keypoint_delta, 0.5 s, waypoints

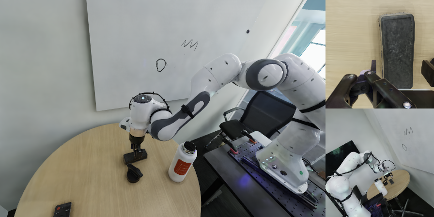R -26 611 446, -1 100 -1, 41 -1 -91, 69. Camera 655, 12 55 83, 98 -21 0

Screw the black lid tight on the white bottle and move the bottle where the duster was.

R515438433570499509438500493
